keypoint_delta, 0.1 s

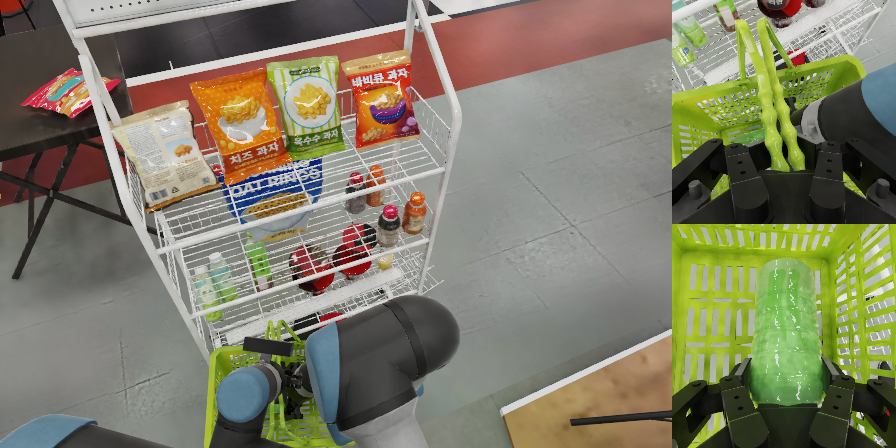R -144 1193 408, -44 90 4, -11 -10 99, 58. L -132 956 381, 7 88 46, 99 0 -15, 0. Camera 1656, -1 77 64, 100 1 0

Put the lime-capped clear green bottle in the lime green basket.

R500506498496496540505505460 L500500500504500499496500501
